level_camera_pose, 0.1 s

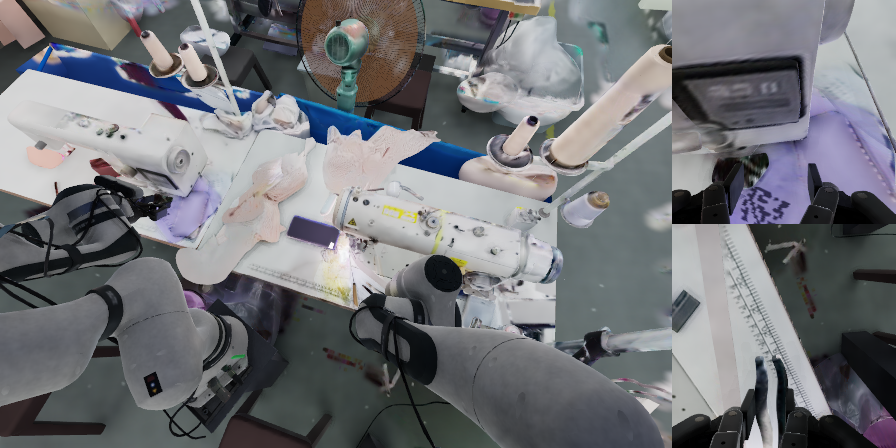R 138 873 177, -13 99 6, -68 -5 -73, 28. L -550 856 476, 23 73 65, 93 4 -38, 58. Camera 920, 0 91 42, 100 0 0
R535718294487599506432495427028 L363714369523573565593504462058

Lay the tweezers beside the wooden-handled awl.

R534722294487599506432496426000 L363714369523572565593504462058
